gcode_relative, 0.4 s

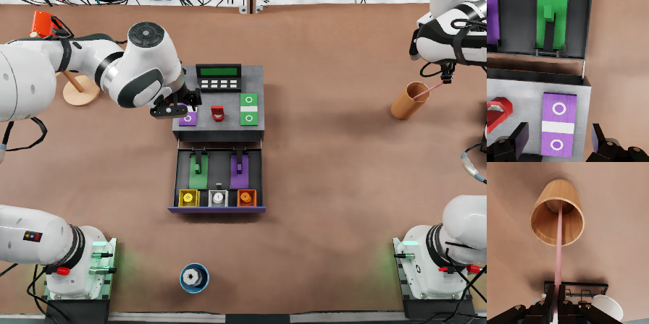R 481 -592 214, -16 -44 -88, 94 -34 0, 7. L 398 217 186, 9 1 -100, -7 100 0, 74. Camera -99 22 1033, 36 1 -93, 0 -100 -1

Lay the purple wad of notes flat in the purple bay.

T1 G91 G1 X0.0 Y0.0 Z0.0 A0.0 B0.0 C0.0 S0.0
T2 G91 G1 X1.6 Y-3.7 Z-12.9 A0.0 B-0.3 C-0.5 S74.1
